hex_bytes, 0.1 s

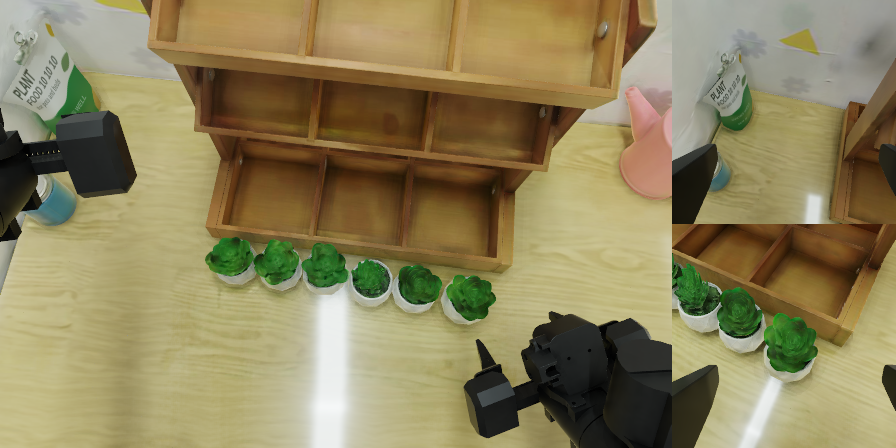R 203 598 75, -23 70 68, 94 -2 34, 86. L -263 416 228, -11 62 78, 99 1 14, 86. Camera 764, 0 95 32, 100 0 0

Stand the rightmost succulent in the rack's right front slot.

7EF8018178097FE7F602F800800800800800800000
